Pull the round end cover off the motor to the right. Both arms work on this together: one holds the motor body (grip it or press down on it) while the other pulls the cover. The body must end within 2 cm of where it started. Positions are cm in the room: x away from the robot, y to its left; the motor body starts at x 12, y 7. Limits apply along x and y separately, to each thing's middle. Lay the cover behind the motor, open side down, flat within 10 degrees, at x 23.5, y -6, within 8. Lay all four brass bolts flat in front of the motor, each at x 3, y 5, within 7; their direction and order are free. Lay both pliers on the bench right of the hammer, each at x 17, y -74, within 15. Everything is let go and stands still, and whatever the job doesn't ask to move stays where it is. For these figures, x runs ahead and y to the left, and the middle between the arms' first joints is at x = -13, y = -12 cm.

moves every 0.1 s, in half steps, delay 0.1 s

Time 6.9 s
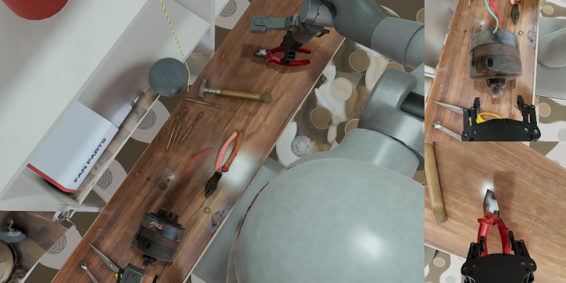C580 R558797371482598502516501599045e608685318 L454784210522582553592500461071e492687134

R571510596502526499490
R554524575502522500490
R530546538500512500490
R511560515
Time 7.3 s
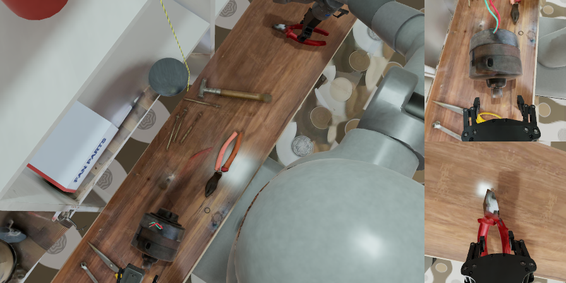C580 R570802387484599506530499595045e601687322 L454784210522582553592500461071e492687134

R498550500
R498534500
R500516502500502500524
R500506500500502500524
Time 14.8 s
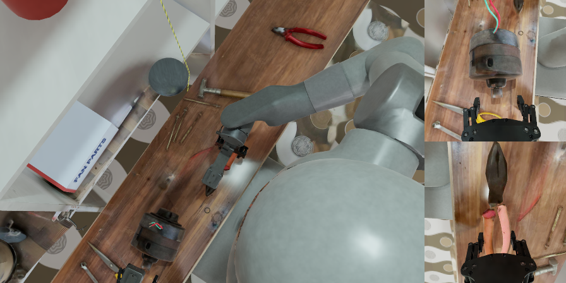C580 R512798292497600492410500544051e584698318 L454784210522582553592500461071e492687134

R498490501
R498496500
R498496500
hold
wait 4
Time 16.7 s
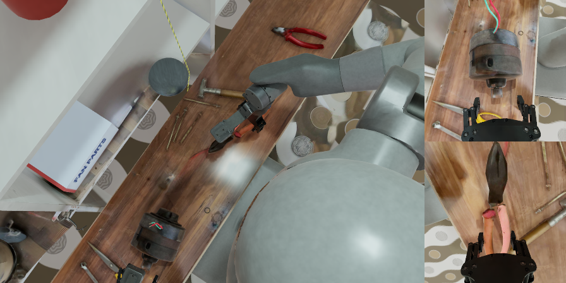C580 R528796316492599494440500580051e602689318 L454784210522582553592500461071e492687134

R587504614503560497490
R585504614503560497490
R584502611500560498490
R584502611500560498490
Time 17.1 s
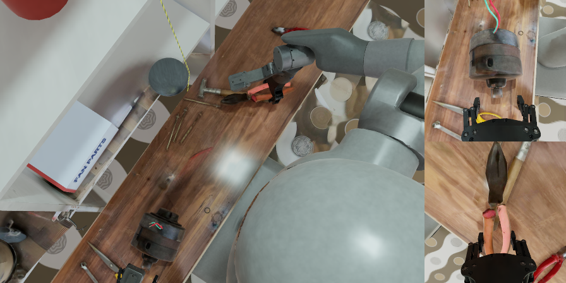C580 R546796342491600498485500599051e611685314 L454784210522582553592500461071e492687134

R582504611500558498490
R578504608500558500490
R561518585502546500490
R544530564502534500490
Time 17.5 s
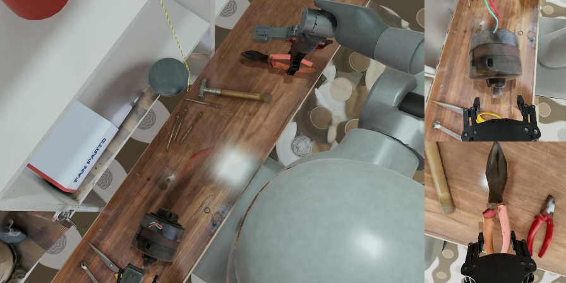C580 R562798362492600502523500597051e611686312 L454784210522582553592500461071e492687134

R515546531500518502490
R502554515
R494546501
R498534501
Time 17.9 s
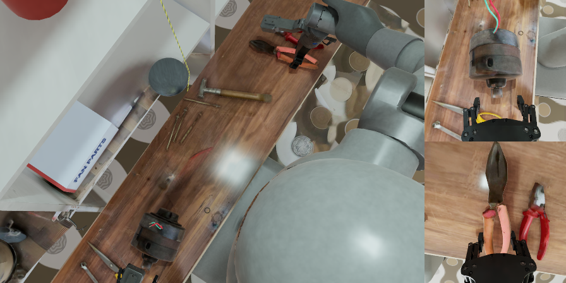C580 R564807366491600503531500595051e606690312 L454784210522582553592500461071e492687134

R497516503500500500514
R498504501500500498511
R498500501500500500509
hold
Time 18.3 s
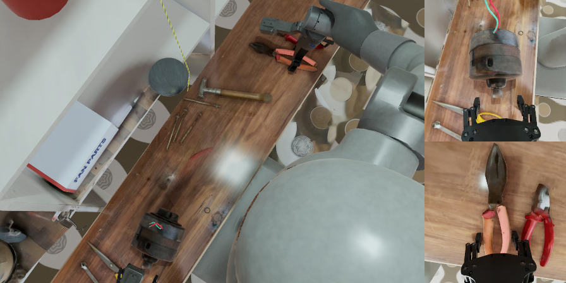C580 R564809366491600503531500595060e603692313 L454784210522582553592500461071e492687134

hold
hold
hold
hold
hold
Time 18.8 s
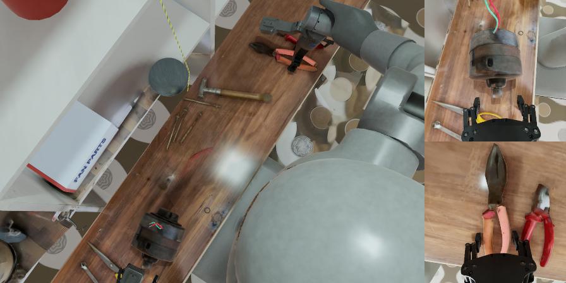C580 R564810366491600502531500595061e604692313 L454784210522582553592500461071e492687134

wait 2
R500482500
R500464500
R493446496501498502460
R484438488503498505460
R455460466505498514471
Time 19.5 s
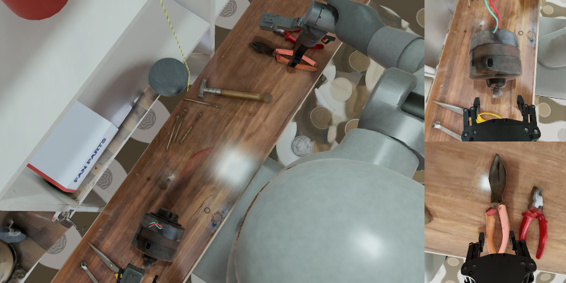C580 R561799365489599503530500595030e608690310 L454784210522582553592500461071e492687134

R428488449507496522490
R402504429505496528500
R391506426506496532500
R386508420508496535500
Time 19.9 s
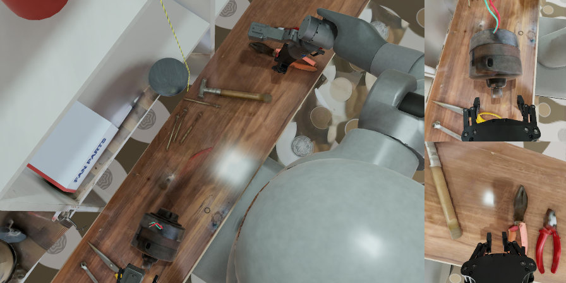C580 R541798354469595508527500596020e611692301 L454784210522582553592500461071e492687134

R388510419508496533500
R389510417506494532500
R386508420506494532500
R397506431507496529500
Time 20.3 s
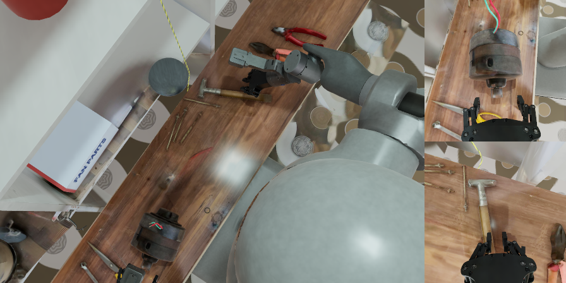C580 R518800338446584513523500597020e607699290 L454784210522582553592500461071e492687134

R408506438506498526500
R435506455504498517500
R456504469501498511500
R481502487
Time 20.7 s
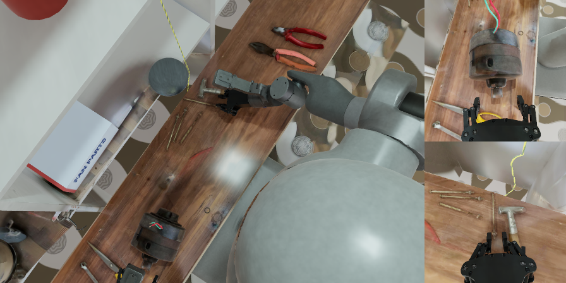C580 R503800329435575514522500598020e602703285 L454784210522582553592500461071e492687134

R495502495
hold
hold
hold
R489514503500500500489
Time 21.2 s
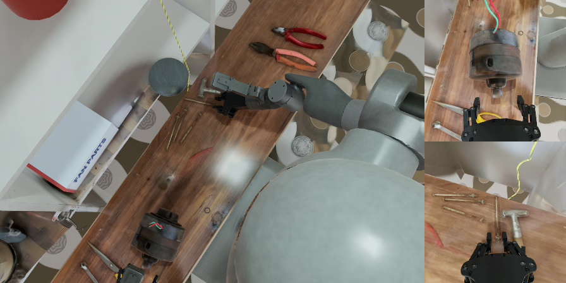C580 R502801328435574514521500598020e600704285 L454784210522582553592500461071e492687134

R478526507500502500489
R471532509500502500493
R469534509
R478530507
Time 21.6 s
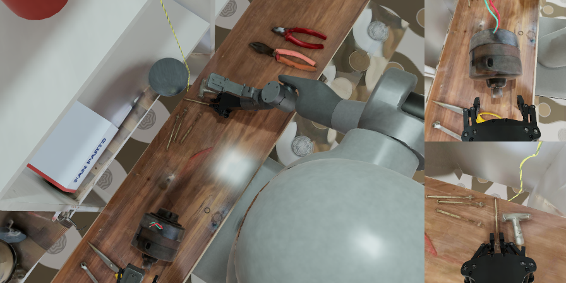C580 R498807330435574515522500597009e594706286 L454784210522582553592500461071e492687134

R485522502
R494512501
R498504500
R500500500500500500490
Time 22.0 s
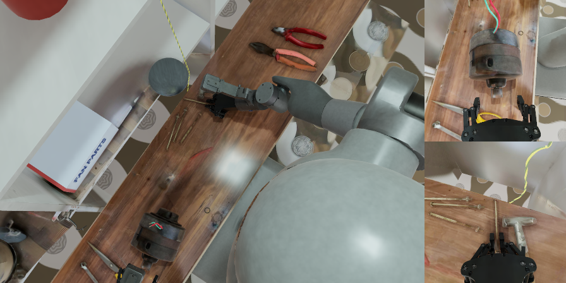C580 R496810330435574515522500597009e590707287 L454784210522582553592500461071e492687134

R500500500500500500490
hold
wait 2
R509480496
R518460494
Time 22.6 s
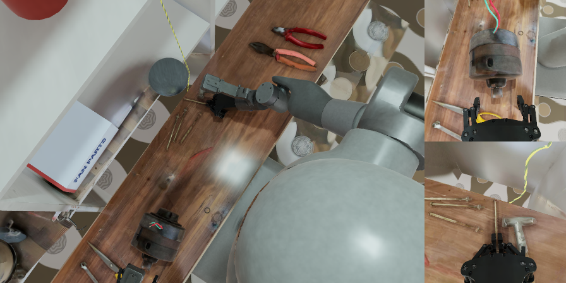C580 R496808330435574515522500598003e592707286 L454784210522582553592500461071e492687134

R529458493
R531462489
R522480493
R511494499
